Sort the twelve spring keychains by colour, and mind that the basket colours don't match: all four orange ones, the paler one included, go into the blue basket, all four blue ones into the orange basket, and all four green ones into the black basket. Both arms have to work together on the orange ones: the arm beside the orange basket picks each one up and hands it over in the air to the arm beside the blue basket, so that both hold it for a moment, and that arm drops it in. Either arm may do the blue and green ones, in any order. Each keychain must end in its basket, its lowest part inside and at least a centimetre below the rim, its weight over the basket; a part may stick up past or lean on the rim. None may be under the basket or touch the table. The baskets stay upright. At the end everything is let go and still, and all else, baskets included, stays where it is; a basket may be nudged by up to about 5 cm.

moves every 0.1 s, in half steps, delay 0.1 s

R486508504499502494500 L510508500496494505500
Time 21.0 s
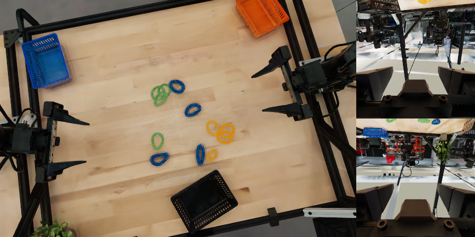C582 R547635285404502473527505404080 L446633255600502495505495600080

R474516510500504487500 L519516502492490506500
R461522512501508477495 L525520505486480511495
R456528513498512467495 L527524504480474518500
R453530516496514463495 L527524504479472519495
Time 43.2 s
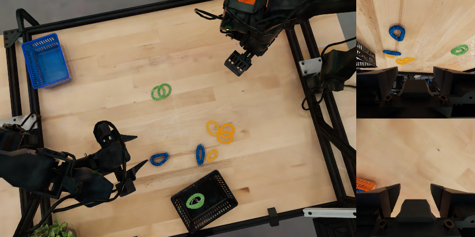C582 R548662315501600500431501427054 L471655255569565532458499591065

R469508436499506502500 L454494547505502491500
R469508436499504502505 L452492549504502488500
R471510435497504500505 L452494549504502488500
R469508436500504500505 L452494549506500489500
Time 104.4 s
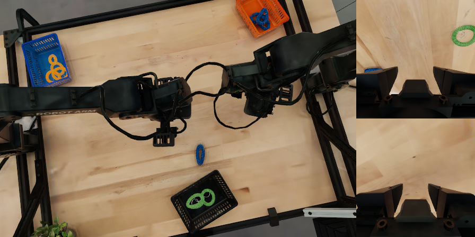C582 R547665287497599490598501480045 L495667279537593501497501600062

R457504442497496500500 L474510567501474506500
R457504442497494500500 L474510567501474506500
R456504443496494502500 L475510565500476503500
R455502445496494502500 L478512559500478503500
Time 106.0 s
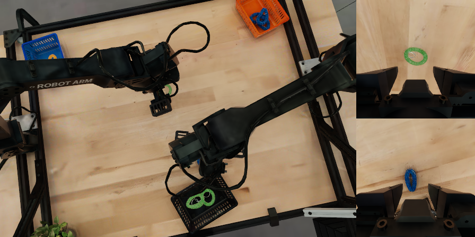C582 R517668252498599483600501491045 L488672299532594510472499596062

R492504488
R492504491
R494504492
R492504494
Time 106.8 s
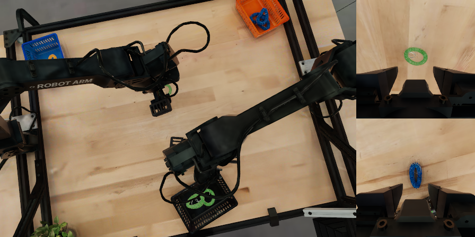C582 R514670249498599483600501492045 L488672299532594510472499596062

hold
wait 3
R498520499 L500518500
R498536499 L500536500
R498540499 L500538500
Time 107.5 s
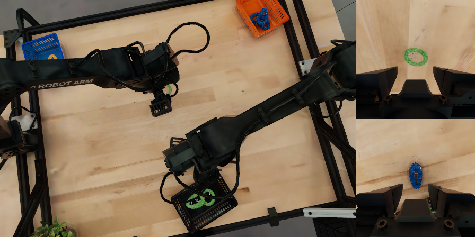C582 R515673248498599483600501492045 L488675299532594510472499596062

R500534500 L500532500
R499520502 L500520500
R500512500 L502512501
R500506500500500500460 L500506500500500500460
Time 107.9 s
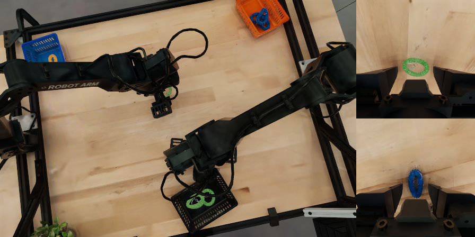C582 R514678248498599483600501492045 L488679299532594510472499596062

R500504500500500500460 L500502500500500500460
R500502500500500500467 L500502500500500500460
R500500500500500500475 L500502500500500500460
R500488500500500500475 L500490500500500500460
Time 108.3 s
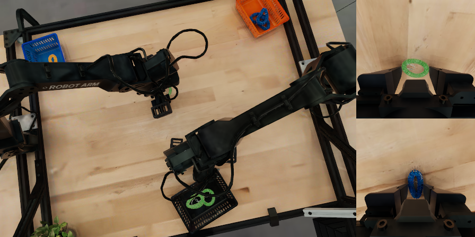C582 R514678248498599483600501492026 L488680299532594511472499596047

R503480500500500500475 L498478499500500500460
R500458500 L500458500
R499446502 L500444500
R500434500 L500436500
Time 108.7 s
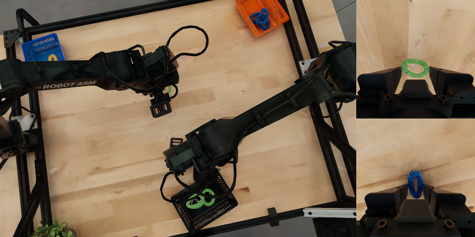C582 R514671248498599484600501492026 L488673299532594510472499596047

R502434501 L500432500
R500458500 L500458500
R500484500 L501486498
hold
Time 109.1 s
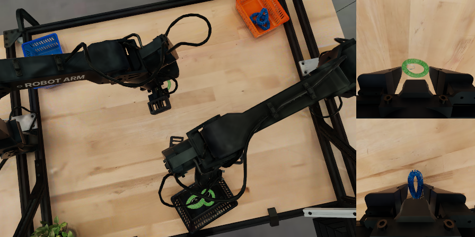C582 R515663248498599484600501492026 L488664299532594510472499596047

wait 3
R510500513 L494500485
R520500526 L487500469500504500490
R534500543501502498490 L480498448498512499490
R541500551503504500490 L477496440500520497490
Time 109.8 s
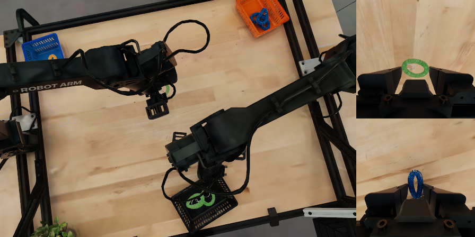C582 R518663253498599484600501491026 L485664293532594509475499597047

R543500555503504500490 L476498434500522497490
R544502557503504500490 L477498433500522497490
R544500559504504498490 L483496432498522496490
R543500558504504498490 L484496431498524496490
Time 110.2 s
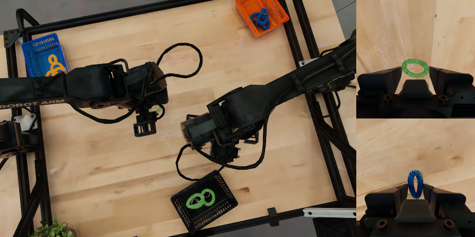C582 R527662265498599486599500487026 L481664280535593503490500599047

R541500557503506500490 L487494430499524494490
R543500558 L490496430501524496490
R542500560503504500490 L498496429500522497490
R539498560503506500490 L504496429498522496490
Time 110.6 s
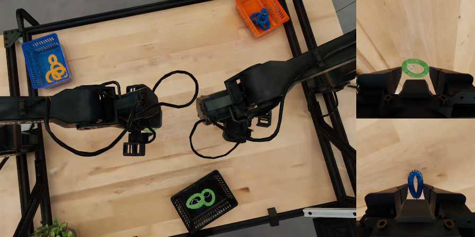C582 R535662276498599488599501484026 L479663266538593497506501600047

R539500560503506500490 L511494429498524496490
R542500560503504497490 L514496432498524496490
R539500563504504498490 L525492435499522494490
R539500560503504500490 L529494436498522496490
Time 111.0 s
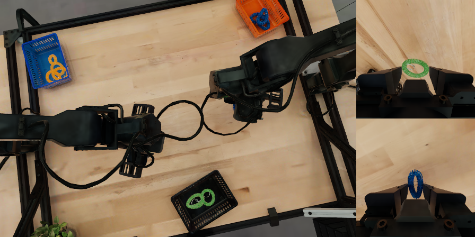C582 R543661288498599490598500480026 L482662252539591490522502598047

R536498560503506500490 L538494438500524497490
R536498563 L541492440500524497490
R535498565503504500490 L545492444499522494490
R532498565504506498490 L546494447499522494490
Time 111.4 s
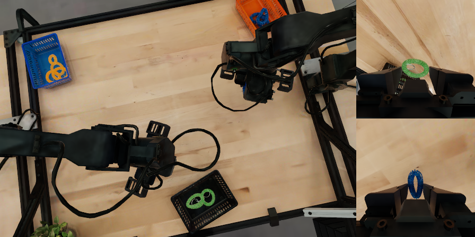C582 R550661301498600491597500477026 L490661240539590483537501593047

R529498565504506498490 L550494451501522496490
R529498565503504500490 L552494452500522497490
R527498566503504500490 L554492453498522496490
R525496567503504500490 L554492456498522496490
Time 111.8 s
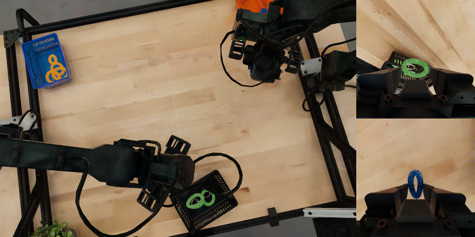C582 R556660314498600493596500473026 L500660231539589476551501586047

R524496569504504498490 L557494456501522496490
R521496569504504498490 L558494457501522496490
R517496568503506500490 L556506460500522497490
R516498569503506500490 L554516462498522496490
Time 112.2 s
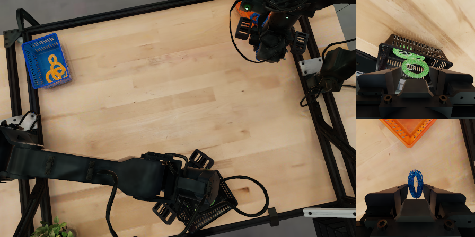C582 R560659328499600495595500469026 L511660222537588470564500577047

R512496571503504500490 L542532470498520496490
R510496570504504498490 L530544478500518497490
R507496570504506498490 L517540485500510497490
R507496570503506500490 L511532493
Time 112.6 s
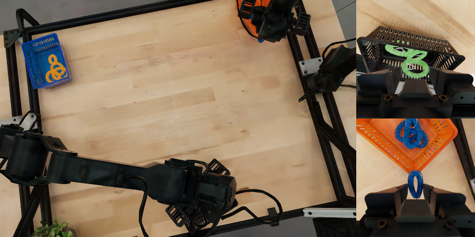C582 R562659342499600497594499466026 L517669218534587465572499569047

R503496572503504500490 L505520497500502500514
R503498572503504500490 L503510500500500500511
R499504571503504500490 L500502500500500500509
R499508571503506500490 L500494500
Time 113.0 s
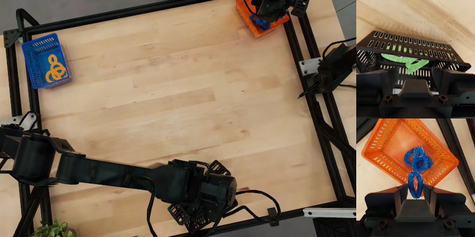C582 R562659356499600498593500462026 L518672217534587465572499569057

R497522564504506498490 L499480502
R498534560504506498490 L494470498
R497544544 L491458498
R498550532503502500490 L488450496
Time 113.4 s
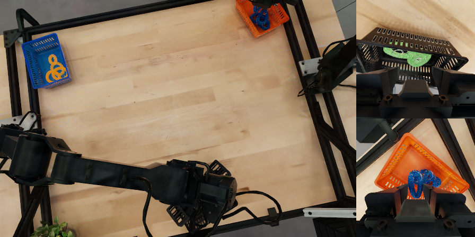C582 R562665368500600501591501459026 L517667217534587465572499569057

R499546514 L500452500
R499536507 L510460503
R500522503500500500514 L510478503
R500514500498500499511 L503494500
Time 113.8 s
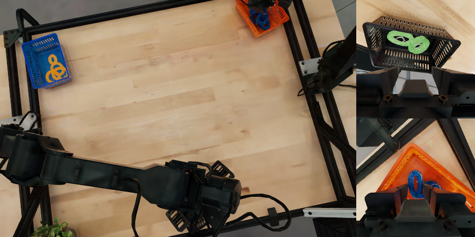C582 R562673370500600501591501459026 L518659218535587465572499569057

R498502499500500500509
R500496500
R506478499
R507464501
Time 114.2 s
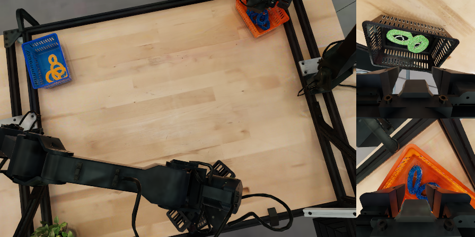C582 R561672370499600502591501459035 L518659217534587465572499569057

R510454500
R508458499
R506464499
R506472499
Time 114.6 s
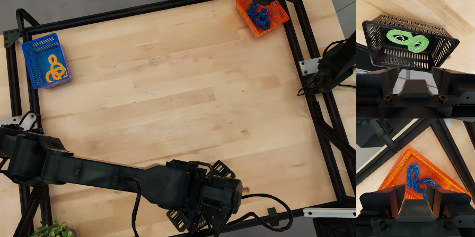C582 R563664370500600501591501458035 L518659217534587465572499569057

R497478500
R494482498
R494484498
R498488499
